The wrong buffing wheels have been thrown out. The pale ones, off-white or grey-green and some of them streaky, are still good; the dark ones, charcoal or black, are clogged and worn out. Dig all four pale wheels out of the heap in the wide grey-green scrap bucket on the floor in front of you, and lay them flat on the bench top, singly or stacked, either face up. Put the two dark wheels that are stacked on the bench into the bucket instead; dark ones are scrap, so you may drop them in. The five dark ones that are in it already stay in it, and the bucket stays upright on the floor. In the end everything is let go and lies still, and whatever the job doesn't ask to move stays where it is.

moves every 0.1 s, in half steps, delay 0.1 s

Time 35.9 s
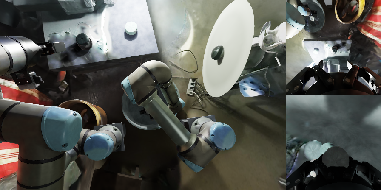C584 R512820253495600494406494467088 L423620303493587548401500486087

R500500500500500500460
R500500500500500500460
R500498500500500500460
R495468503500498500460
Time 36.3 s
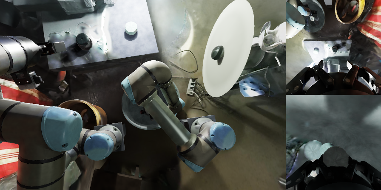C584 R512820253495600494406494467083 L423620303493587548401500486087

R493438509502498500460
R467410522502488500490
R443408532502480502490
R434418535502476502490
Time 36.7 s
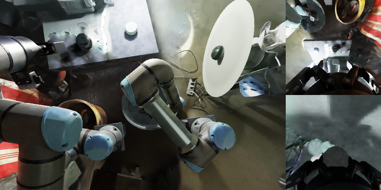C584 R507808256495600495408494462083 L423620303493587548401500486087

R445432529502480502490
R472462514502488500490
R487482508
hold
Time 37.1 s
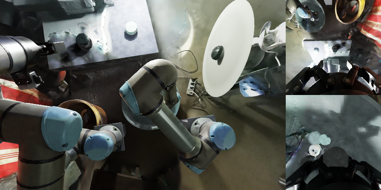C584 R500799260495600495412493454083 L423620303493587548401500486087

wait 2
R500502500500498500490
R494508503500490500490
R487516508502478502490
R478526511503464505490
R476532515503456505490
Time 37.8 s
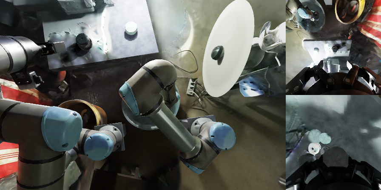C584 R498802261494600496420493441083 L423620303493587548401500486087

R469538516503448505490
R467542518503444505490
R466546515505438505490
R465546517505438505490
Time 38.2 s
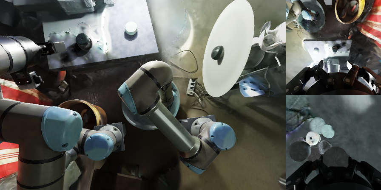C584 R493809264493600496442492419083 L423620303493587548401500486087

R468544516505440505490
R470542514505444505490
R472538510505450505490
R477532509506456503490
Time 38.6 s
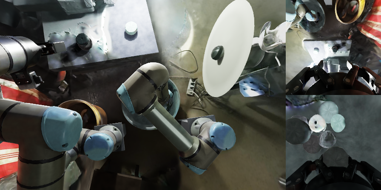C584 R488816267491600497474495403083 L423620303493587548401500486087

R481524507504468503490
R489516505502478500490
R496508501500492500490
hold
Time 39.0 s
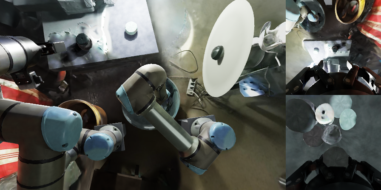C584 R485820268491600497490496401083 L423620303493587548401500486087

hold
hold
hold
R498500500500500500514
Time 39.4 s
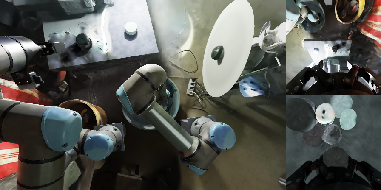C584 R485820268491600497490496401083 L423620303493587548401500486087

R498500500500500500505
R500500500500500500505
R500498500
R504466503500498498500
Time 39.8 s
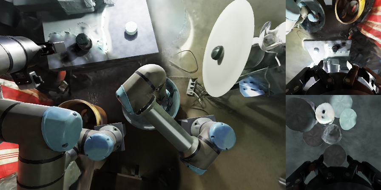C584 R485820268491600497490496401088 L423620303493587548401500486087

R510432503503498496500
R520412505503498494500
R528420502503500492500
R522452501
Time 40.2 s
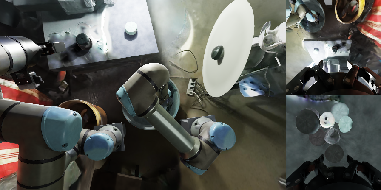C584 R488808268494600498490497400088 L423620303493587548401500486087

R510478503
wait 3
R508506499
R529524494500496502500
R559548484499492504500
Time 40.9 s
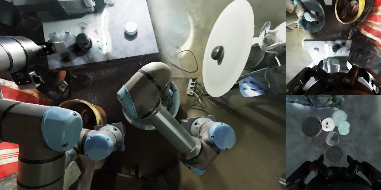C584 R491806268495600499491498400088 L423620303493587548401500486087

R585564470499488506500
R601568456499486506500
R607562444499484506500
R601548440499486506500
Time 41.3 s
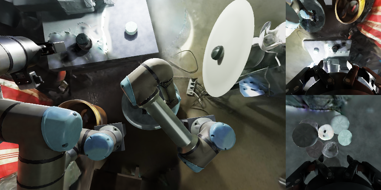C584 R507817261492600498499498400088 L423620303493587548401500486087

R587532440499488506500
R568518449499490506500
R543510464499492504500
R519504482
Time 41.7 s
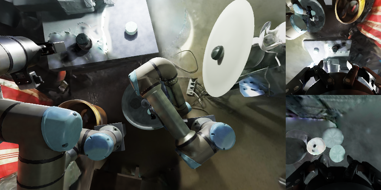C584 R521822252488599497506498400088 L423620303493587548401500486087

R505500495
hold
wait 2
R498506498500500498490
R496512497500500498490
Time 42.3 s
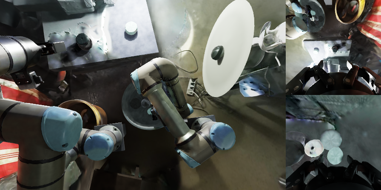C584 R521822251489599497507497400083 L423620303493587548401500486087

R496516497502500498491
R498510498
R498510498
R498510500
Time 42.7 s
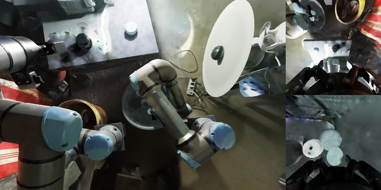C584 R521824251489599498507498400078 L423620303493587548401500486087

R498514500
R500512498
R500512498
R500500500
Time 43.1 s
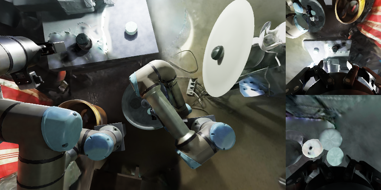C584 R520826251489599498507499400079 L423620303493587548401500486087

R500500500
R500498500
R500496500
hold
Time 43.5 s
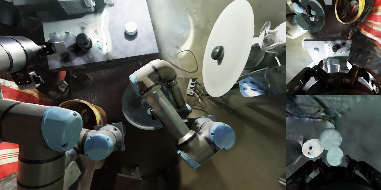C584 R520825251489599498507498400079 L423620303493587548401500486087

R502478500500500500509
R506460503500500500510
R504464503500500500509
R501484504
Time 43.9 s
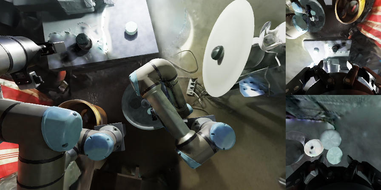C584 R521820251489599497507498400088 L423620303493587548401500486087

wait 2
R498502500
R498504500
R498506498
R501506496
